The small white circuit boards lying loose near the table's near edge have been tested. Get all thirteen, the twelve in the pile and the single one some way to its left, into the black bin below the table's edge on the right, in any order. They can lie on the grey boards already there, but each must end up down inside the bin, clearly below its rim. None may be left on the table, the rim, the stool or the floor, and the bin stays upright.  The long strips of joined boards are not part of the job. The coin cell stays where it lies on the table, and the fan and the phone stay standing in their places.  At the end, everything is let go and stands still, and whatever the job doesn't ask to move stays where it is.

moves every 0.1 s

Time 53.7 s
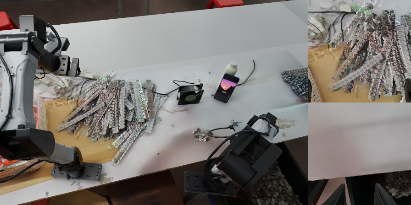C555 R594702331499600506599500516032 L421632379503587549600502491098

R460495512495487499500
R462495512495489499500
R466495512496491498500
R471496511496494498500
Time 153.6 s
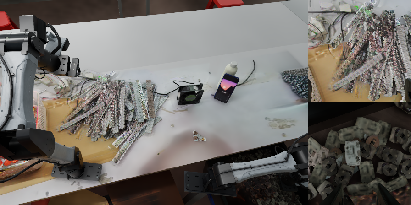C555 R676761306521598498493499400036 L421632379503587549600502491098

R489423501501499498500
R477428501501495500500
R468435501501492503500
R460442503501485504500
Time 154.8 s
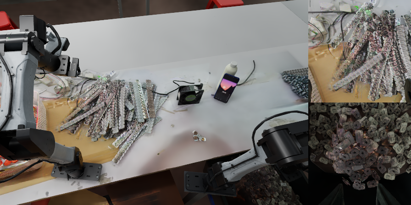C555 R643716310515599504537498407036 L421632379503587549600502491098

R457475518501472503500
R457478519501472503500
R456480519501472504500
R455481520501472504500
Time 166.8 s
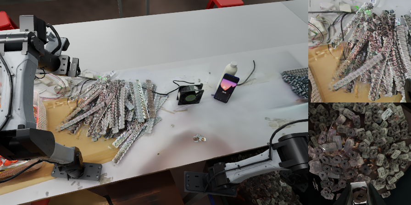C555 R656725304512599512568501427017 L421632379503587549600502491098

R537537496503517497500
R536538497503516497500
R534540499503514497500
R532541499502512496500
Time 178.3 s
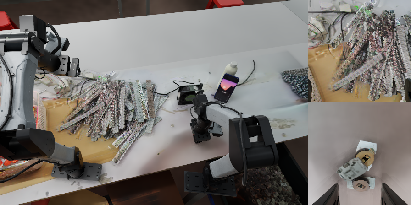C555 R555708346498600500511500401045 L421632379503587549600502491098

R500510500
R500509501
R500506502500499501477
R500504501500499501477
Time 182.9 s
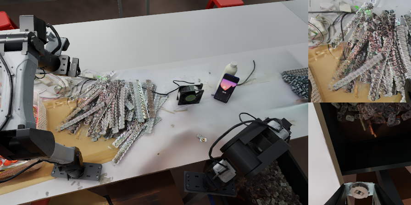C555 R610704323505600501507500400029 L421632379503587549600502491098

R549513493501493493500
R551513496501494493500
R551516496501495493500
R550518498501495493500
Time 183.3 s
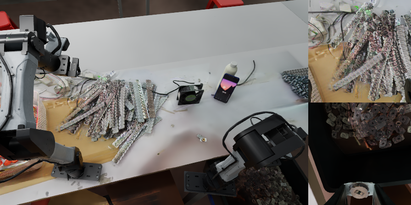C555 R624708319508600501509500400029 L421632379503587549600502491098

R549519498501496493500
R549520500501496494500
R550522501501497494500
R549523502502497494500
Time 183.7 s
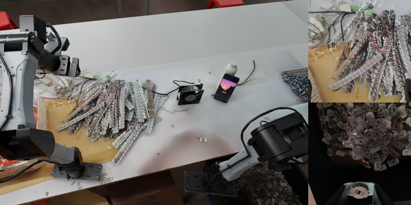C555 R637714317511599501511500401029 L421632379503587549600502491098

R546526503502497494500
R544528504502498494500
R543530505501498494500
R542532506501498494500
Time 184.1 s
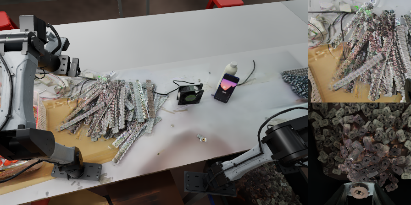C555 R649721317514599501512499401029 L421632379503587549600502491098

R541534506502499494500
R540535506502499494500
R537537507502499494500
R535539509501499494500
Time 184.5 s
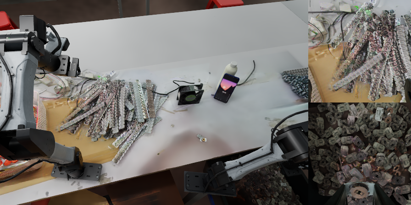C555 R661731317517599502512499401029 L421632379503587549600502491098

R534540509501499495500
R532542509501499495500
R530543509502499495500
R527544508502500495500
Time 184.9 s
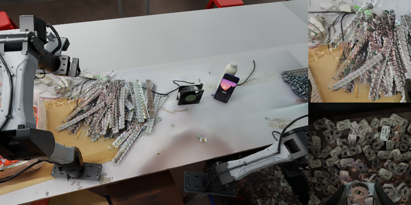C555 R670743319520598502513500401029 L421632379503587549600502491098

R524546508501500495500
R522545507501500495500
R518541507501500495500
R515535506501500496500
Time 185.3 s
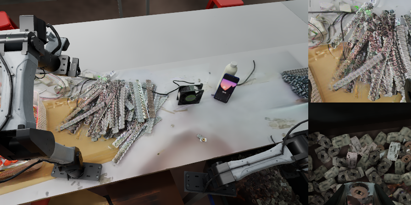C555 R676755321522597503513500401029 L421632379503587549600502491098

R512530505501500496500
R510527504501500496500
R506524504501500497500
R503523503
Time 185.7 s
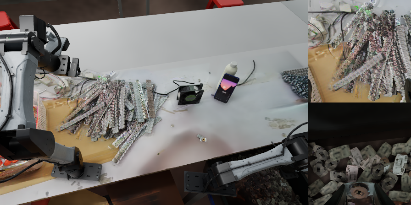C555 R679760322524597503513500401029 L421632379503587549600502491098

R503521503
R502519502
R502520502
R500521502
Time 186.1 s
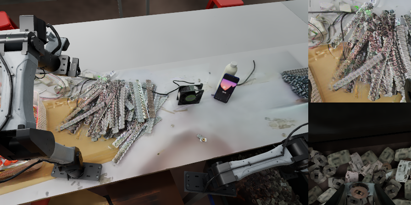C555 R680762322525597503513500401029 L421632379503587549600502491098

R500520502
R498517501501500499516
R498515501501500498516
R498514502501500498511
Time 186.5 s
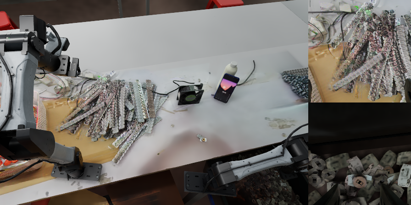C555 R681764322526597504513500401043 L421632379503587549600502491098

R497514502
R495515501
R494515500
R494515500
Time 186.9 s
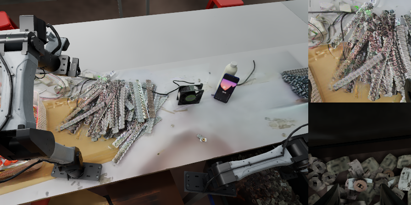C555 R682764322527596504513500401044 L421632379503587549600502491098

R494513500
R495509500
R497504500
hold
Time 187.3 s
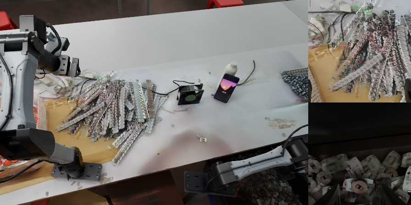C555 R681767322527596504513500401044 L421632379503587549600502491098

hold
hold
R496490498499500501490
R493480498499500502490
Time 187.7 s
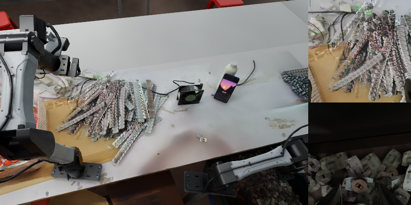C555 R680768322527596504513500401040 L421632379503587549600502491098

R488463496499500503494
R491442497
R492424497501500499500
R489418497501500499500
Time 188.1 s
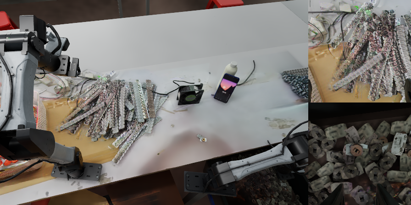C555 R672756320522598503513500401035 L421632379503587549600502491098

R479423495501496501500
R468430493500492503500
R461439492499484504500
R459443493499478505500
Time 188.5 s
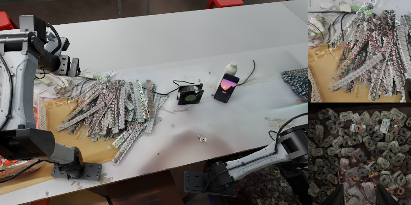C555 R662736318520598504520500402035 L421632379503587549600502491098

R460449495499474504500
R460453497499472504500
R458459500499470504500
R458463501499470504500
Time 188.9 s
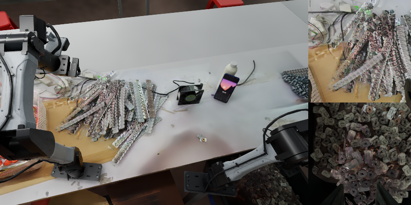C555 R651723317516598507544499410035 L421632379503587549600502491098

R457466503499470504500
R457468503499470504500
R456470506499469503500
R455472508499468503500
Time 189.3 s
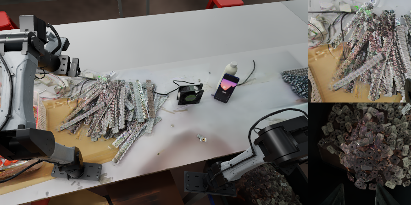C555 R639715317512599509566499425035 L421632379503587549600502491098

R454475509499469503500
R454476509499469504500
R454479510499469504500
R454480510499470504500
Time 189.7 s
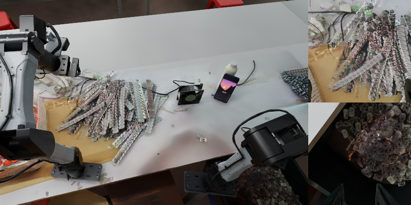C555 R629710320508599509583499445035 L421632379503587549600502491098

R453482511498470503500
R453482511498470503500
R453484511498470503500
R454486510498471503500
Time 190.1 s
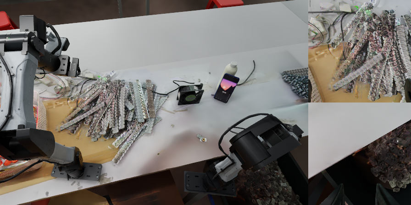C555 R616706326505599510597498475035 L421632379503587549600502491098

R455487511497472503500
R455488511497472503500
R456489512497473502500
R455490511496473502500
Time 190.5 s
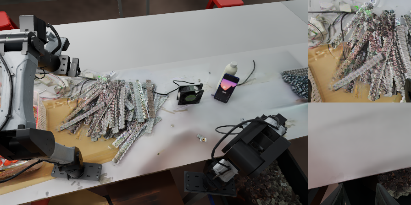C555 R603703333501600509600499505035 L421632379503587549600502491098

R455491511496474501500
R456492511495474501500
R457493509495475500500
R457493509495476500500
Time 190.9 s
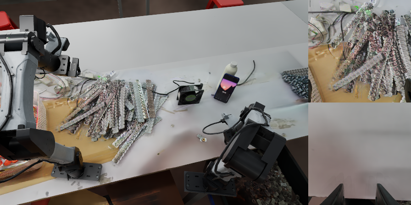C555 R590703340498600506594500534035 L421632379503587549600502491098

R458492509496477499500
R459492509496479499500
R460492509497481498500
R465491509497485498500
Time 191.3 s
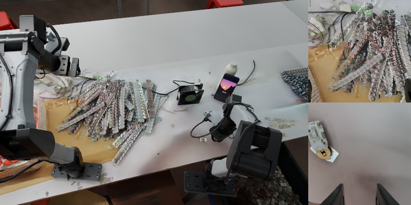C555 R577703344498600502583500556035 L421632379503587549600502491098

R474492506498490498500
R480492504498493498500
R483492502498495498500
R483492503498495499500
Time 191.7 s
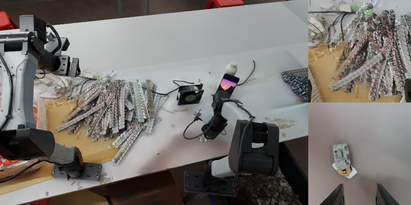C555 R569702347499600501574500567035 L421632379503587549600502491098

R486492502498496499500
R489492501498497499500
R493493499
R494493499
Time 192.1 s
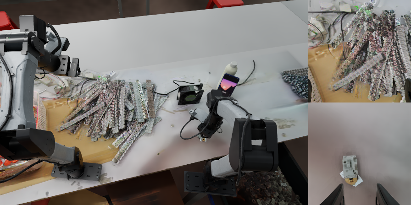C555 R564702348500600500571500570035 L421632379503587549600502491098

R494493499499499499500
R492492500
R493492500499498499500
R494492500
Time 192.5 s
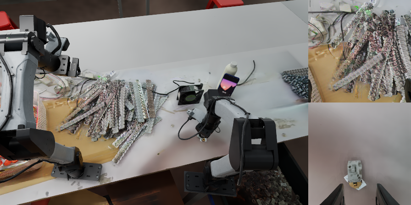C555 R562702349500600500569500572035 L421632379503587549600502491098

R496492499
R497492499
R499492498
R499493498
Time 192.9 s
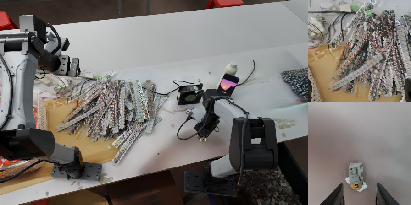C555 R561702349500600500569500572035 L421632379503587549600502491098

R500493498
R500493498
R500494498
R499495499
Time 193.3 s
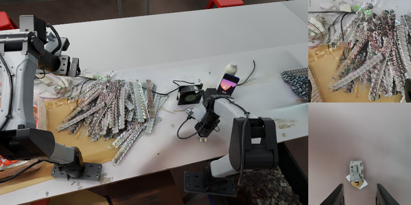C555 R561701349501600499569500572035 L421632379503587549600502491098

R500497499
R500497500
hold
R500498501
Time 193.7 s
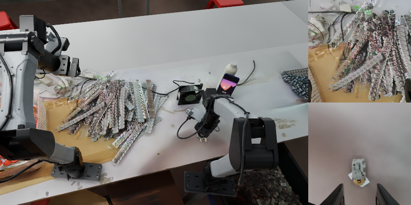C555 R561701348501600498569501572035 L421632379503587549600502491098

R500499502
hold
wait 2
R499509501
R498518500
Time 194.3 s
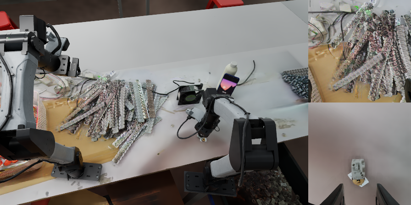C555 R561701348501600499569500572035 L421632379503587549600502491098

R498524499
R498527496
R499521496
R499514497
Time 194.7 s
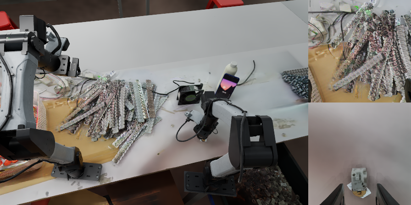C555 R561705348501600499569500572035 L421632379503587549600502491098

R500510498
R500510496
R500510494
R500510493497501500500
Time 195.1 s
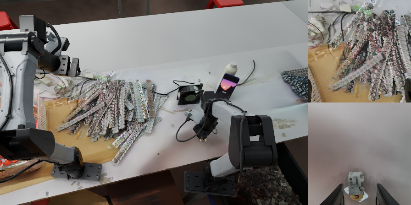C555 R561706349501600501570499572035 L421632379503587549600502491098

R500511494497501500500
R500511497
R500511499
R499510500
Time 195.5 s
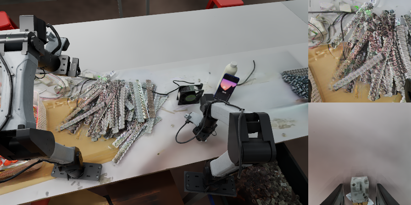C555 R561710348501600498570501571035 L421632379503587549600502491098

R499506501500500500476
R500504500500500500476
R499504498499500500487
R499504497499500500495
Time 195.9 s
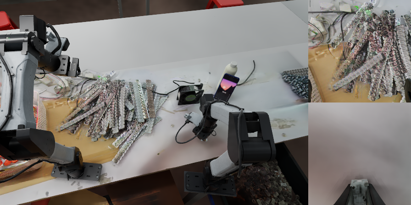C555 R561710348501600499570500571016 L421632379503587549600502491098

R499504497499500500495
R499504497499500501495
R499497497499500501505
R499490497
R501480497
R502470498
R506466500
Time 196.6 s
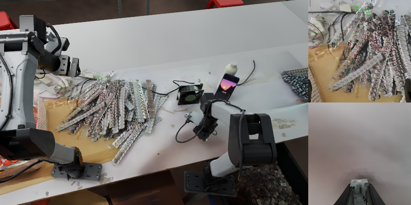C555 R561706348501600499570500571016 L421632379503587549600502491098

R509469499
R508480496
R504487495
R501490498499497501500
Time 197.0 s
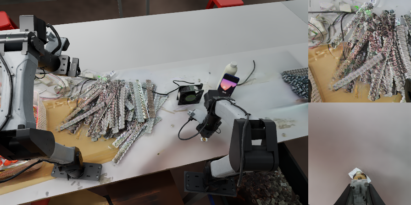C555 R563702347501600498571501570016 L421632379503587549600502491098

R500490501
R500491503
R500491503
R500493503
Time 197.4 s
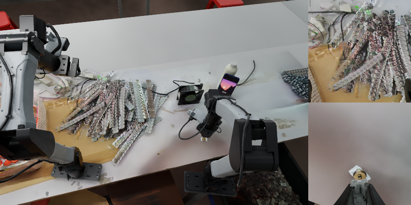C555 R563701347501600498570501571016 L421632379503587549600502491098

R500495501
R499497500
hold
hold
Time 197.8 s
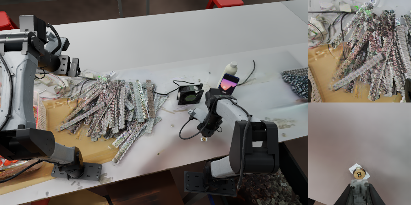C555 R563700347501600498569501572016 L421632379503587549600502491098

hold
hold
hold
R511500498501504500500
R522500496501507501500
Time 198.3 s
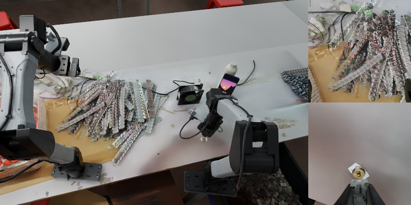C555 R564700347500600498570501571016 L421632379503587549600502491098

R534501490502511501500
R538503484501512501500
R538506480500512502500
R536507478500512502500
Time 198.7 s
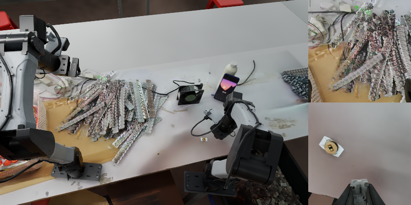C555 R579698343500600503583499556016 L421632379503587549600502491098

R535508477500513502500
R533508476500514502500
R533508478501515502500
R533509478502515502500
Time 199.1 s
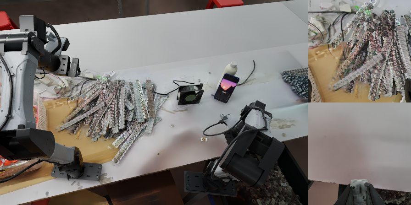C555 R590699337499600504592499540016 L421632379503587549600502491098

R533511478502516502500
R534512479502517502500
R534514481502518502500
R535516483502519502500
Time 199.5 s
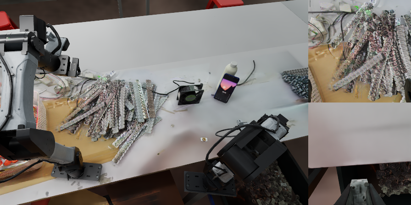C555 R603701327499600506599500515016 L421632379503587549600502491098

R537515486503519501500
R540514489504520500500
R543513492504521499500
R544515494504522499500
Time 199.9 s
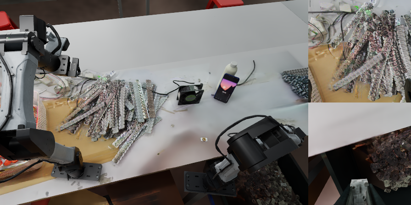C555 R615704322500600509600501492016 L421632379503587549600502491098

R544517495504524499500
R544519495504525499500
R544520496504525498500
R545522497504526498500
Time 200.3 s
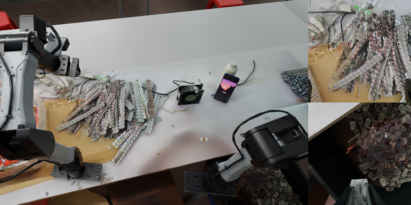C555 R626708318502599511596502472016 L421632379503587549600502491098

R545523498504526498500
R545525499504526498500
R544526499504526498500
R542529500503525497500
